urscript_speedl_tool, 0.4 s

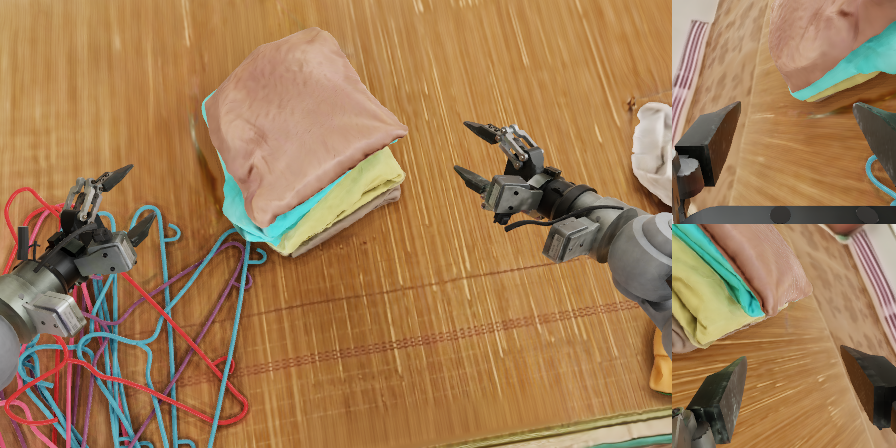R 174 963 470, -61 42 67, 13 -78 61, 65. L -254 942 395, 44 42 79, 26 79 -56, 74. Camera 1158, 0 94 35, 100 0 0

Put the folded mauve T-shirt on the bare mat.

speedl(in_tool([0.051, -0.004, 0.034, 0.08, 0.14, -0.65]), a=5) # right
rq_move(90) # right
speedl(in_tool([-0.001, 0.017, 0.106, -0.10, 0.19, 0.67]), a=5) # left
rq_move(64) # left
